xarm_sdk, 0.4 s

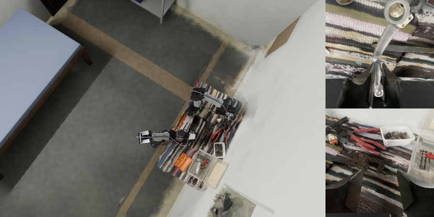R 220 10 159, 76 63 -16, 64 -77 1, 62. L 188 326 112, 16 8 -98, 52 -86 2, 13. Camera 112 -297 1806, -17 16 -97, 68 73 0
right.set_servo_cartesian([220.4, 10.3, 159.1, 178.0, -80.9, 41.8])
right.set_gripper_position(605)
left.set_servo_cartesian([188.3, 325.8, 111.9, 179.0, -10.4, 31.3])
left.set_gripper_position(122)

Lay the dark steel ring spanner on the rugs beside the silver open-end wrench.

right.set_servo_cartesian([215.1, 5.4, 144.1, 177.6, -77.8, 42.2])
right.set_gripper_position(606)
left.set_servo_cartesian([130.2, 381.9, 75.0, 180.1, -9.0, 14.0])
left.set_gripper_position(0)
